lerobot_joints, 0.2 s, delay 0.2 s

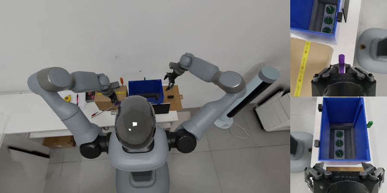R joints -121 -47 67 88 59 -10 -59, 495 -208 302, -1 41 -91, 100 2 0, 101. L joints 99 69 -40 -118 -93 17 29, 370 162 270, 3 -19 -98, -98 -19 0, 16. Camera -182 -24 1323, 49 -2 -87, -4 -100 0
{"right_j1.pos": -120.9, "right_j2.pos": -46.5, "right_j3.pos": 67.0, "right_j4.pos": 87.6, "right_j5.pos": 59.2, "right_j6.pos": -10.3, "right_j7.pos": -59.2, "right_grip.pos": 99, "left_j1.pos": 99.1, "left_j2.pos": 69.3, "left_j3.pos": -39.9, "left_j4.pos": -118.0, "left_j5.pos": -93.1, "left_j6.pos": 16.9, "left_j7.pos": 29.3, "left_grip.pos": 16}

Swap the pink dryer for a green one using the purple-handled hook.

{"right_j1.pos": -120.9, "right_j2.pos": -46.5, "right_j3.pos": 67.0, "right_j4.pos": 87.6, "right_j5.pos": 59.2, "right_j6.pos": -10.3, "right_j7.pos": -59.2, "right_grip.pos": 100, "left_j1.pos": 104.4, "left_j2.pos": 69.0, "left_j3.pos": -37.1, "left_j4.pos": -118.2, "left_j5.pos": -88.7, "left_j6.pos": 15.6, "left_j7.pos": 25.6, "left_grip.pos": 0}
